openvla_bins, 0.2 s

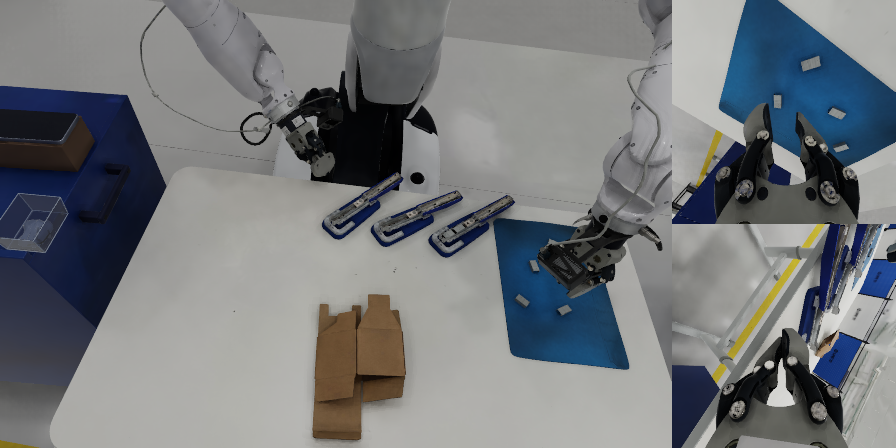R -25 -118 950, 56 80 21, 49 -11 -86, 0. L 413 109 754, -15 77 62, -43 -62 66, 27. Camera 729, 3 -59 -81

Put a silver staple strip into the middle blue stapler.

128 128 128 128 128 128 0 131 133 128 127 129 129 60
